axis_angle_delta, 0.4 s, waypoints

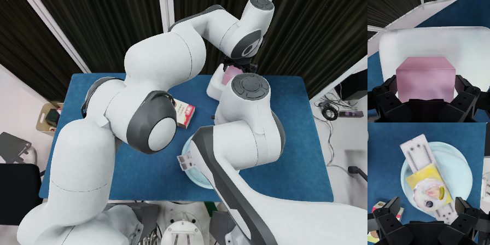R 320 -93 212, 0 0 -100, -100 -2 0, 85. L 635 -154 138, -1 -1 -100, -44 -90 1, 85. Camera 110 8 858, 36 4 -93, 10 -99 -1

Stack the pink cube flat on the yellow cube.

right position: 0.0 0.0 0.0; rotation: 0.86 0.21 -0.46 0.1
left position: -0.1 0.3 -0.1; rotation: 0.61 -0.79 0.06 0.7; gripper: 4.3
